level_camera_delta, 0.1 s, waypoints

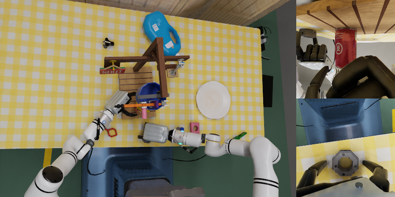R 258 1012 -90, -3 97 -25, -99 1 16, 69, tips -6 57 135, -6 142 142, -14 89 85, -32 88 81, -51 93 79. L 189 933 59, 94 26 -23, 24 1 97, 66, tips 13 54 135, 15 138 143, 20 86 84, 37 87 77, 56 94 73. Camera 1032, 25 96 10, 97 -25 0

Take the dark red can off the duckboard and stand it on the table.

R503471500500501501507t500500500i500500500 L507509498500500500506t500500500i500500500
